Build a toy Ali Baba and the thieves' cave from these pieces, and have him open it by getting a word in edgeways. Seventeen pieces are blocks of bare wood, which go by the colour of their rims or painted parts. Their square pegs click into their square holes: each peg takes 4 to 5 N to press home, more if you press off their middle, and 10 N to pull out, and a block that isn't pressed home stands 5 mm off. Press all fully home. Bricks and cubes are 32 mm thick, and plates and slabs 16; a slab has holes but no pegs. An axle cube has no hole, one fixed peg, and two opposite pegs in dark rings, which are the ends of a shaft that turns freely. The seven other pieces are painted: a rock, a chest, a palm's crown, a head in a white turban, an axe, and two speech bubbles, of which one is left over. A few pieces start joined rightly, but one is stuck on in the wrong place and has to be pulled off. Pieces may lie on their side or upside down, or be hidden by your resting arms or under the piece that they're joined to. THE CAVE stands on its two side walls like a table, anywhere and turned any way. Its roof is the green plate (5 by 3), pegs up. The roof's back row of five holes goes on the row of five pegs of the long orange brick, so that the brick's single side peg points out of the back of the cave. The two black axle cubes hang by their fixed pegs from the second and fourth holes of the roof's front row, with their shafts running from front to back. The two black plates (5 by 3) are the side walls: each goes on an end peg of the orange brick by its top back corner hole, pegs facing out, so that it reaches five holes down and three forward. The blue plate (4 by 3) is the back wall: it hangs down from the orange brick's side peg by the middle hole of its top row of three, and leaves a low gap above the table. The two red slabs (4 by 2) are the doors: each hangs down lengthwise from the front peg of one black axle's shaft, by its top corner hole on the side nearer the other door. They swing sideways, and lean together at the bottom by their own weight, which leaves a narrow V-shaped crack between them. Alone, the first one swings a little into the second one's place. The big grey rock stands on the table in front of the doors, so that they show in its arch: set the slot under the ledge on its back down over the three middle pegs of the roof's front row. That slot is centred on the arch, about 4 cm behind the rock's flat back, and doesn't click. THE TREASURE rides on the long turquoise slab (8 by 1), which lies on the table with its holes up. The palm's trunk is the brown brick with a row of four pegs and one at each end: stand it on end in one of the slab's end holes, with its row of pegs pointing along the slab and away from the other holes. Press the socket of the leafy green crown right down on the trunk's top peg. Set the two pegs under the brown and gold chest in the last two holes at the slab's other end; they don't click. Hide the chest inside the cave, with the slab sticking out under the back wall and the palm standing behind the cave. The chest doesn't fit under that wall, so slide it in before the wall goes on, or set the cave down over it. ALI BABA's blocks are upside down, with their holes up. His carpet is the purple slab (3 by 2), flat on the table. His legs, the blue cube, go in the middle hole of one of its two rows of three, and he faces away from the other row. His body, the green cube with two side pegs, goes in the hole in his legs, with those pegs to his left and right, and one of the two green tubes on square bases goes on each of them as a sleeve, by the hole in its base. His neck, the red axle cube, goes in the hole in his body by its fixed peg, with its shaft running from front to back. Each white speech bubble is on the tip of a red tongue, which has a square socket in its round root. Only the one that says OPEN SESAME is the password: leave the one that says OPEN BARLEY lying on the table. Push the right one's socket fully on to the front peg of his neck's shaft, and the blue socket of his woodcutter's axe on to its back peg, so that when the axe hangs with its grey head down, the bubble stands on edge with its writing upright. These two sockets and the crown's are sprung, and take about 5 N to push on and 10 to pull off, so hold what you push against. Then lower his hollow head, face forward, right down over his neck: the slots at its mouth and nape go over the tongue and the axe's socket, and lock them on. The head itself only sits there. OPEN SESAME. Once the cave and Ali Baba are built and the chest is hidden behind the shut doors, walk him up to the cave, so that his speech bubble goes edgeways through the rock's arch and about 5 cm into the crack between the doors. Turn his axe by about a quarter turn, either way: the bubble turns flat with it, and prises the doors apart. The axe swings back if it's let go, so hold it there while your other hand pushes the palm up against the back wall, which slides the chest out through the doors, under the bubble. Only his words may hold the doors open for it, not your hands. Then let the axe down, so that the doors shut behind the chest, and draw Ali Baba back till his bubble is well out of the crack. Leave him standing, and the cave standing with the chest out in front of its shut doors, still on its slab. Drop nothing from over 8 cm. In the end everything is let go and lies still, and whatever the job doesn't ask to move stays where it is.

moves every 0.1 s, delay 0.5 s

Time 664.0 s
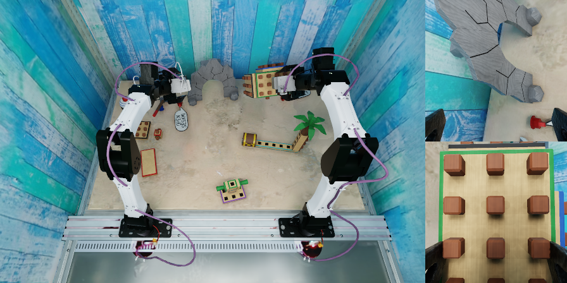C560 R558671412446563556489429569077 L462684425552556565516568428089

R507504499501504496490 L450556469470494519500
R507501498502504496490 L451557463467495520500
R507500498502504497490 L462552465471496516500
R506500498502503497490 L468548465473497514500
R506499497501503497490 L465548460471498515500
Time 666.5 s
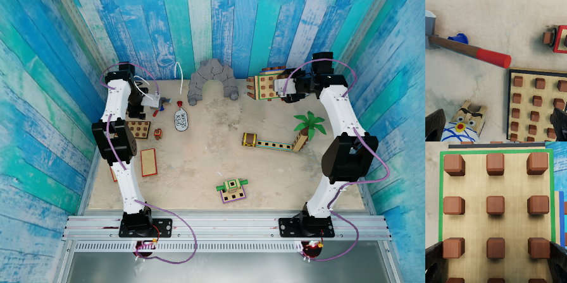C560 R561676414450564558490429570077 L418708410505597522497522403089

R502498498 L491524462478499504500
R502498498 L491524462478499504500
R502498498 L491523462478499504500
R502497498 L491524462478499504500
R502497499 L491524462478499504500
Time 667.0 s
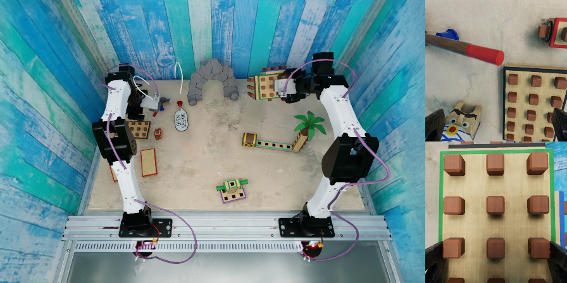C560 R562676413450564559490429570077 L416711410504598519496519402089

R501497500 L491524463479499504500
L492523463479499504500
L491523463479499504500
L492524463479499503500
L492524463479499503500
L492523463479499504500
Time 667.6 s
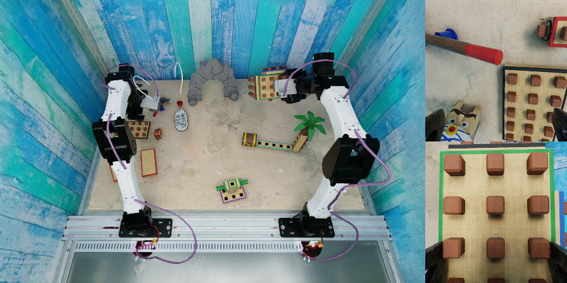C560 R562675413451564559490428569077 L416711409504598519496519402089

L492523463479499504500
L492524463479499503500
L491523463479499503500
L492524463478499503500
L492524463479499503500
L492523463479499503500
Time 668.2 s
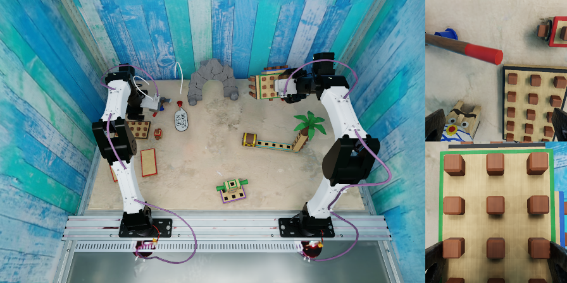C560 R562675413452564560490428569077 L416711409504598519496519402089

L492523463479499503500
L492523463479499503500
L492523463479499503500
L492524463479499503500
L493522464480499503500
L496517467482500502500
L499512469484500501500
L500511470484500501500
L500511471485500501500
L500511471485500501500
L501510472486500500500
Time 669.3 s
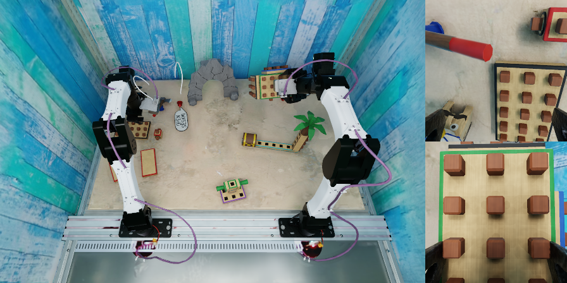C560 R562675413452564560490428569077 L414714408501599514496514401089

L501510472486500500500
L501510472486500500500
L501510472486500500500
L501509472486500500500
L500510472486500501500
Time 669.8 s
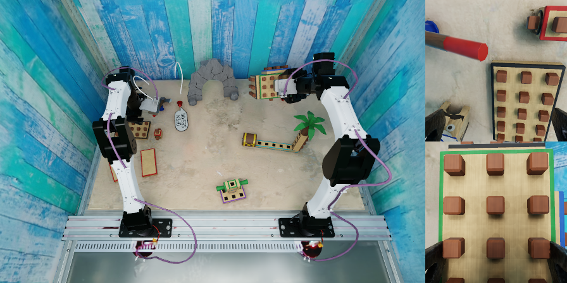C560 R562675413452564560490428569077 L414714407501599513496513401089

L500510472486500501500
L501510472486500501500
L501510472486500500500
L501510472486500500500
L501510472486500500500
L501510472486500500500
L501510472486500500500
L501509473486500500500
L501509475487501500500
L501509475487501500500
L501508477488500500500
L501508477488500500500
L501507477488500500500
L501507477488500500500
L501507478489500500500
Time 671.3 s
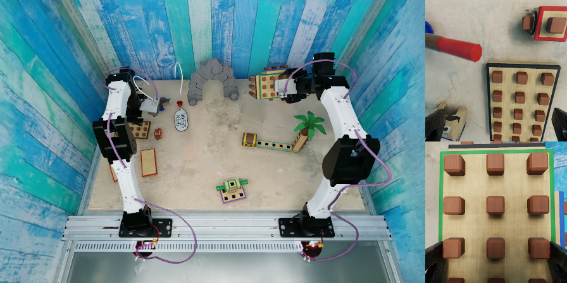C560 R562675413452564560490428569077 L414715406501599511496511401089

L501506478489500500500
L501506478489500500500
L501506478489500500500
L501506478489500500500
L501506478489500500500
L501506480490500500500
L501505483491500500500
L501503487494500500500
L501502490495500500500
L501501491496500500500
